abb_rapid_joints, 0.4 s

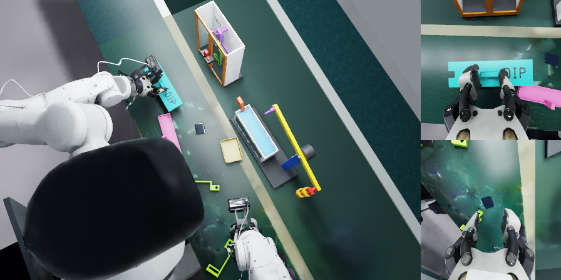R joints 40 -55 -69 -129 -1 9 24, 269 -162 107, 8 24 -97, 95 -32 0, 50. L joints 145 -60 -116 -119 49 -4 -16, 238 456 79, 74 5 -67, 6 -100 -1, 41. Camera 187 -75 1213, 10 21 -97, 90 -45 0
T_ROB_R: MoveAbsJ [39.6,-54.8,-69.0,-129.3,-0.5,8.8,23.6], vmax, fine, tool0;
T_ROB_R: g_MoveTo 49.8;
T_ROB_L: MoveAbsJ [145.4,-60.3,-116.2,-118.7,49.3,-3.9,-16.3], vmax, fine, tool0;
T_ROB_L: g_MoveTo 40.9;

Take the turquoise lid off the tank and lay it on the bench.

T_ROB_R: g_MoveTo 49.1;
T_ROB_L: MoveAbsJ [146.7,-59.3,-120.5,-111.1,46.9,-11.6,-11.8], vmax, fine, tool0;
T_ROB_L: g_MoveTo 32.5;
